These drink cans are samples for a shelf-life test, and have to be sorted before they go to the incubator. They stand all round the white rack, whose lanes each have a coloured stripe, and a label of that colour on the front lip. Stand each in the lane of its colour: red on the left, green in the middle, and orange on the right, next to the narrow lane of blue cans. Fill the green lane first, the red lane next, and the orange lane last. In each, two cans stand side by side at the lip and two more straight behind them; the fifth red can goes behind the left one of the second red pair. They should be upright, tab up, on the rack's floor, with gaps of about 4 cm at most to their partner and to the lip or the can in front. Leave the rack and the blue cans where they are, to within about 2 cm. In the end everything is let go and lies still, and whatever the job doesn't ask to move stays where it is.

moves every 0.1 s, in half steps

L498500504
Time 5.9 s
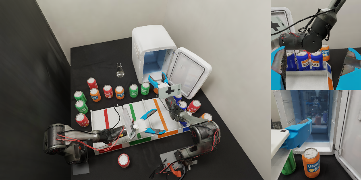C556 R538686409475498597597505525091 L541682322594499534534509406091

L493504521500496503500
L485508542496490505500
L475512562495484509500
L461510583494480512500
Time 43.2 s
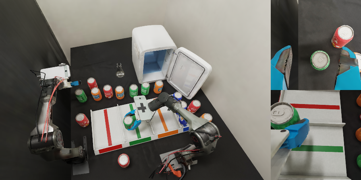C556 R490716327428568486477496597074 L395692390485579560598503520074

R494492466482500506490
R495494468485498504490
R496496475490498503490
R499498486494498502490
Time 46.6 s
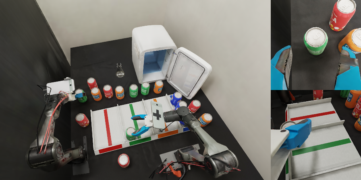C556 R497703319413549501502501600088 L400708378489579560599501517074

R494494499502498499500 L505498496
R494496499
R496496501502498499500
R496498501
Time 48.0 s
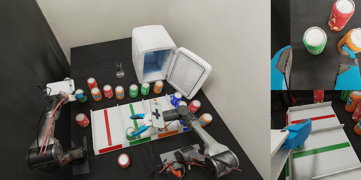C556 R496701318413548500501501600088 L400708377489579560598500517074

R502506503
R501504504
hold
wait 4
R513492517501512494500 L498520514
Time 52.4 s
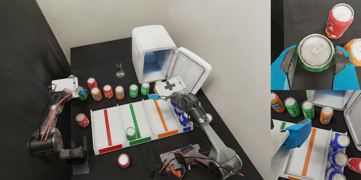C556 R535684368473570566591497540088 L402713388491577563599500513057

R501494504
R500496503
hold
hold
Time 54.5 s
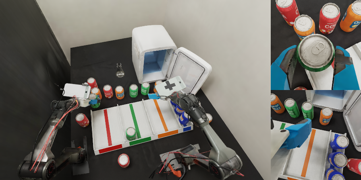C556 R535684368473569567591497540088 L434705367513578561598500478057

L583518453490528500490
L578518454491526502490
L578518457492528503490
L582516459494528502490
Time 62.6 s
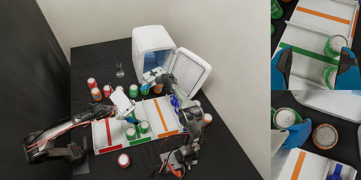C556 R524724407472584547586500551088 L502698336551579533555499416074

R479516516504498502500 L443476544502480499500
R481506515 L440476547503478500500
R485500509505498504460 L440472549504478499500
R486498505504500502460 L443470547504478499500
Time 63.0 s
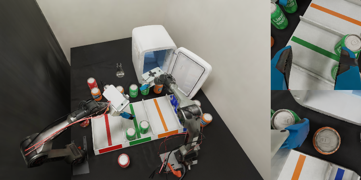C556 R522726408471583547586501551072 L493697343546580538564499423074

R490496503503500500467 L443466547506480498500
R491496502503500500470 L442464550506478498500
R491468507507498502470 L446464547506480498500
R489438511511498501470 L449464545506480498500
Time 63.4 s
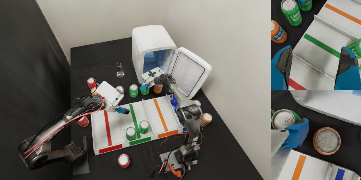C556 R522726408471583547586501552071 L485695350542580543573499431074

R490430513512500503490 L459468535506484498500
R488416497512498503490 L462470532508486497500
R486406485514498502490 L465470530508486497500
R486402478514496502490 L466470529508488497500
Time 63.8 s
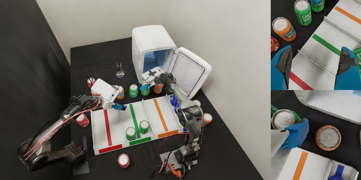C556 R522721405471584546585501553071 L479693355539580546578499437074

R487410483514498502490 L471472525506490498500
R488426484512498503490 L473472524507490499500
R489440486510498503490 L478472520507492499500
R490448487510498503490 L479474519507492499500
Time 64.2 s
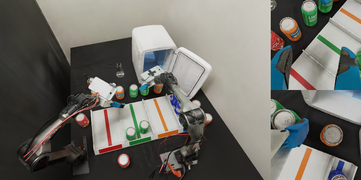C556 R520716401470584546584500554071 L476692357537579549580499440074

R491452489510500503490 L479476519506492498500
R493454491510500503490 L481476518506492498500
R493452491510500503490 L481476518506494498500
R491452492510500503490 L482474516506494498500
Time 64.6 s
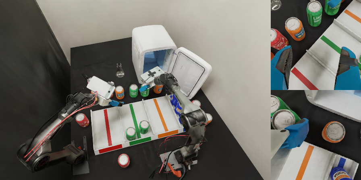C556 R520715398470584545584500555071 L473691360535579550582500443074

R491452495510500503490 L485476514506494498500
R493454501510500503490 L491478507506498498500
R494458505511500504490 L494480505506498498500
R493458508511500504490 L495480504
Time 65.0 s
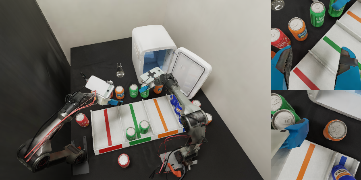C556 R520715396471585544584500555071 L472691361534579551583500445074

R493456511511500504490 L498480504
R493454513512500503490 L498480504
R494454512512500503490 L498484504
R494458512511500504490 L498486504
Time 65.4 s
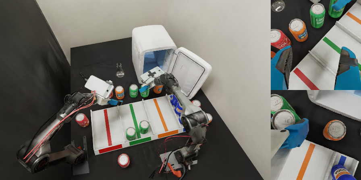C556 R520713396470584545583500555071 L471689361535578552583500445074

R494468512508500504490 L498490504
R495482509507500502490 L500494503
R495492506
R498498504
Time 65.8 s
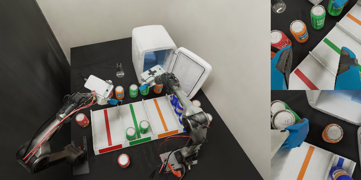C556 R519709398469582549584499555071 L471688361535577553583500445074

hold
R502504499
R499504498
R499504498
R502504499
R502504499
R502504499
hold
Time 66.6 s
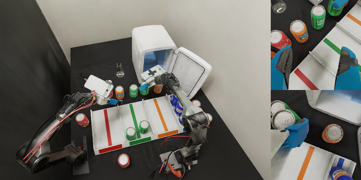C556 R519709398469582549584499555071 L471688361535577553584500445074

hold
hold
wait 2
R496500472499498498490 L482494516502494499500
R493502445498496497490 L465486533504488499500
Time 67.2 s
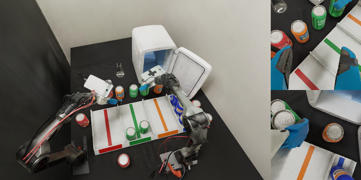C556 R519710396469582548583499555071 L470688362534577554585500447074

R486502423496494495490 L450482544506482498500
R479500418496494495490 L449482545506482498500
R476500420498494497490 L449484545504482499500
R474500424499494498490 L449484545504482499500
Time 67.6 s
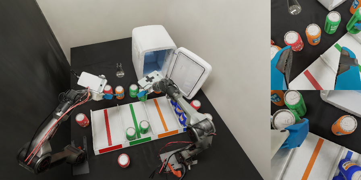C556 R515709382468583546581498559071 L461684369529575560590500457074

R471500426499492498490 L449486545504482499500
R469502430499492498490 L449492545504482499500
R466502433500492500490 L447496546504482499500
R464502434500492500490 L448494548504482499500
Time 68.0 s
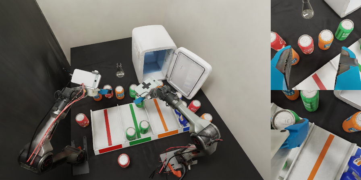C556 R509709369466583543577499563071 L452681376523572565594501466074

R463504433501492502490 L447494549504482499500
R461506434503490500490 L448492550504484499500
R461508434502490499490 L447494549504484499500
R461510434502490499490 L448494548504484499500
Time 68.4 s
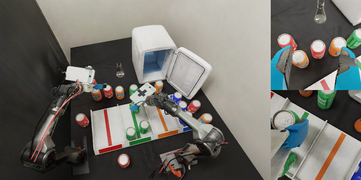C556 R501710357463583541573499568071 L442678383516570570597501477074

R463514435500490500490 L450494546504484499500
R463516435501490502490 L450492546504486499500
R461522437503488500490 L447492549506484501500
R461528439503488500490 L447492549507484499500
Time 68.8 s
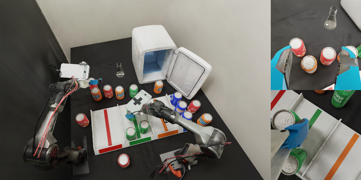C556 R495712344459583539568499573071 L434676390510567573599501486074

R468542452502490499490 L448494548507486499500
R475554461500492497490 L447492549507486499500
R487556480 L444492548507486499500
R495554496 L447492549507486499500
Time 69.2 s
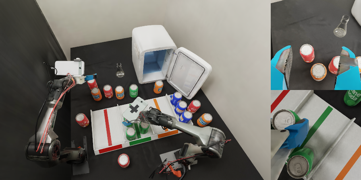C556 R490719337457582537564500577071 L424673396503564577600501495074

R505552504498500494490 L447492549507486499500
R511550501498500491490 L447492549507486499500
R519544498497500490514 L446492547507486499500
R526544495495502486509 L443492547507486499500
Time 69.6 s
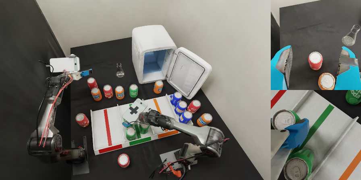C556 R490722337456582537564500577076 L416671403497560580600501503074

R534538491495502486507 L443490547508486501500
R539534488495502486500 L443490547508488501500
R542518485499502488500 L463496534506492501500
R542502485501502492500 L480502520
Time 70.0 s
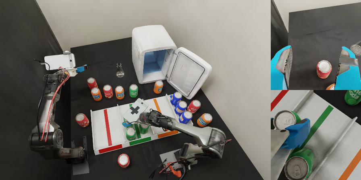C556 R490720337455581538565500576080 L407669409491557582600501510074

R540482497499506493500 L494508512
R538468506494508492500 L500508510
R534472511491510492500 L499508508
R535488536490512487509 L499508508
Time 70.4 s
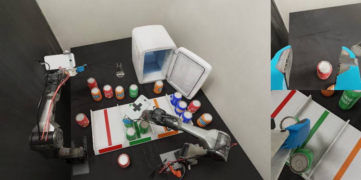C556 R492710339453578541567501574082 L407669409491557582600501510074

R539510553488516484509 L499508508
R544526570487516483500 L499506506
R545538574485516481500
R545544574485514481500
